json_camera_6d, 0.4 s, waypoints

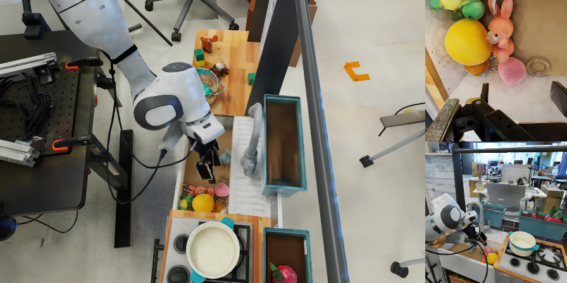R 6 96 837, 25 78 57, 20 -61 76, 70. Camera 779, -1 -46 -89
{"arm": {"position": [0.006, 0.096, 0.837], "rotation": [-0.947, 0.081, 0.311, 0.198, -0.615, 0.763], "gripper": 0.070}}

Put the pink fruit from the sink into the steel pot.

{"arm": {"position": [0.009, 0.104, 0.835], "rotation": [-0.945, 0.135, 0.298, 0.127, -0.687, 0.715], "gripper": 0.069}}
